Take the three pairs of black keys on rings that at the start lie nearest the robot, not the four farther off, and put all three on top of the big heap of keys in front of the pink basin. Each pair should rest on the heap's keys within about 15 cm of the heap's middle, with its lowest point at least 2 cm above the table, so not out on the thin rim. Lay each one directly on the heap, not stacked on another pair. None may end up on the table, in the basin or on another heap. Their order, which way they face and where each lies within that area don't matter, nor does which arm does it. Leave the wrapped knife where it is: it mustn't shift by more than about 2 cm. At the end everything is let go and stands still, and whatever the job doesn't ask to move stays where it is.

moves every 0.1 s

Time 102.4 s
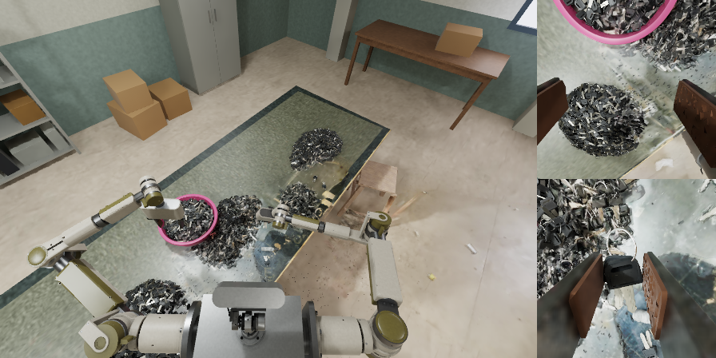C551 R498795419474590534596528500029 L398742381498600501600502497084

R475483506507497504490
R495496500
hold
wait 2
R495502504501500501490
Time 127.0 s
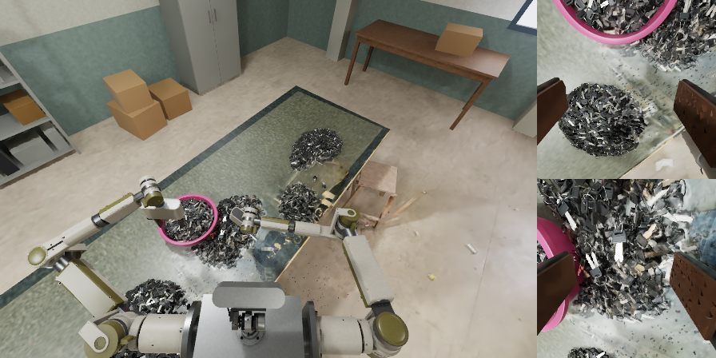C551 R467790404478594526581532451073 L398742381498600501600502497084

done
